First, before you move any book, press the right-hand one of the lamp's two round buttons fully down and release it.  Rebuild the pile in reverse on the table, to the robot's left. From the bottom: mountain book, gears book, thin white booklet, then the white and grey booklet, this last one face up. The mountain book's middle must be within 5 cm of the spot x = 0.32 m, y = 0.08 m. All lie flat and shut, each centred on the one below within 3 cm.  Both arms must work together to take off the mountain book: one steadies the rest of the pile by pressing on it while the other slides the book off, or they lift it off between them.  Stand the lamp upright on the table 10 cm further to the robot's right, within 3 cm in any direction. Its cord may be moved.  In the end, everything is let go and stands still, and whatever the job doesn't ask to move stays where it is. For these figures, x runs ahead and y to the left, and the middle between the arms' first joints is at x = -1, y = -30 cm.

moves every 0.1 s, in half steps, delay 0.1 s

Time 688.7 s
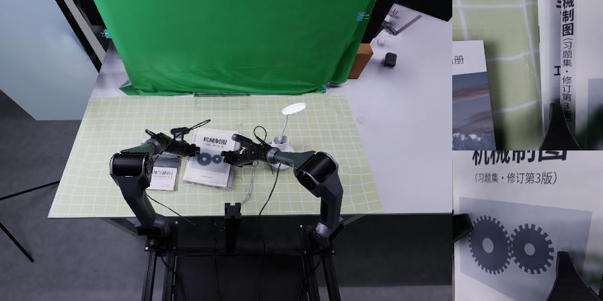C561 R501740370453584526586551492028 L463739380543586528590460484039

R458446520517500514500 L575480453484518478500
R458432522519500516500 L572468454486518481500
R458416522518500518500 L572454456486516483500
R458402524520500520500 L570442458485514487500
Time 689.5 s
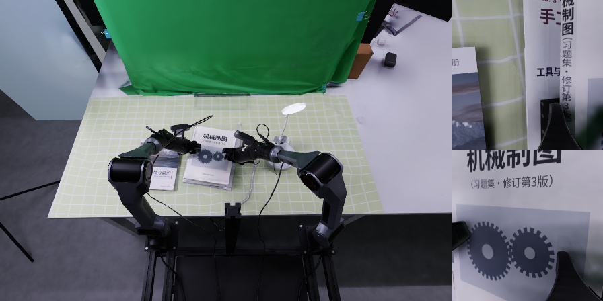C561 R502736371451582529584553491028 L465732381541587529591462485039

R446398515520498522500 L560462461487514487500
R447408513518498520500 L558474461487514487500
R446410515518498520500 L558476461487514487500
R446410515518498520500 L560476463489514487500
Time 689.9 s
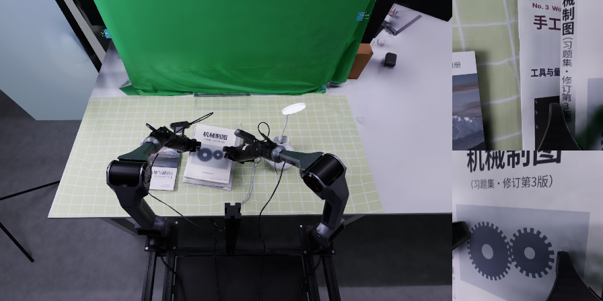C561 R502733371450582529583554491028 L465730380540587528592463485039

R446410517520498520500 L559476465489514485500
R446410517520498520500 L559474465489514485500
R446410517520498520500 L559474465489514485500
R430408514520496522500 L541470466491514485500
R415406510520496524500 L525464464491512485500
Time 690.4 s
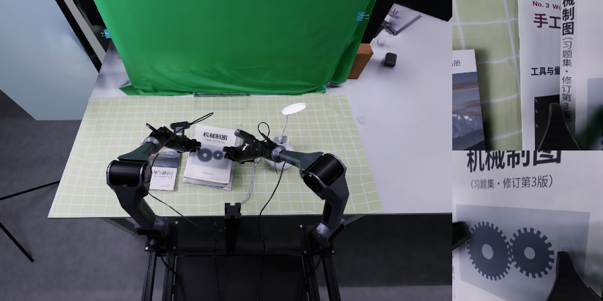C561 R502733371450582529583554491028 L464729380540587528592463485040

R387404506522494528508 L500466460490510481500
R367404502521492530500 L480474456490510481500
R383410501520494528500 L498480458490510481500
R405412503518496526500 L520482462490512483500
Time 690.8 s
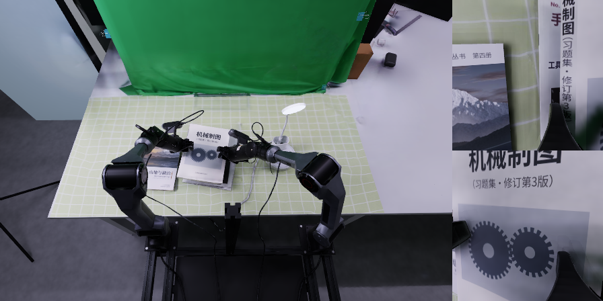C561 R492732370446579529581558494028 L455728379541587529591461486040

R398408501518496526500 L514482461490512481500
R376404497519494530500 L494484457490510479500
R386404497520494528500 L506484460490510479500
R390402496520494528500 L510484461490510479500
